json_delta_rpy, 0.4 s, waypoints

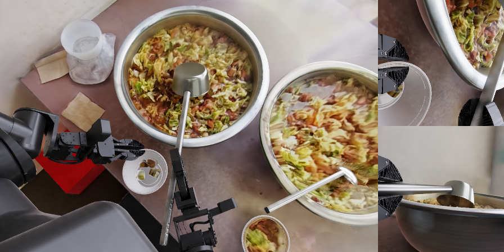R 249 135 183, 54 84 -6, 4 -10 -99, 20. L 187 244 94, 56 -49 -67, -52 -83 17, 9. Camera 171 10 962, 21 19 -96, 67 -74 0

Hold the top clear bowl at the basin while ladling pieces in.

{"right": {"position": {"x": -11.0, "y": 7.8, "z": -14.2}, "rotation": {"roll": 2.3, "pitch": 0.1, "yaw": -1.6}, "grip": 0.00}, "left": {"position": {"x": -0.9, "y": -0.8, "z": -4.5}, "rotation": {"roll": 0.0, "pitch": 0.0, "yaw": -0.2}, "grip": 0.00}}
